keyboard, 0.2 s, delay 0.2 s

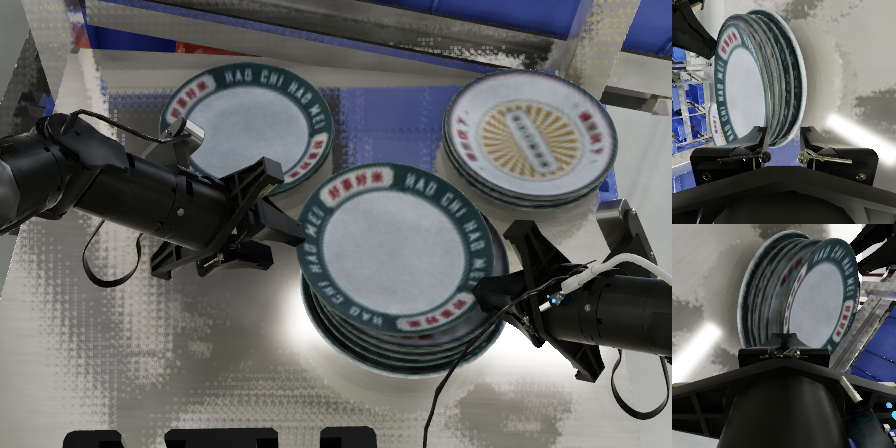R 168 676 401, -59 65 48, -50 -76 41, 0. L -30 673 449, 73 67 14, -65 74 -14, 30. Camera 762, 3 82 57, 100 -4 0

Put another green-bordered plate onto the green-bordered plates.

R> a1 L> d5
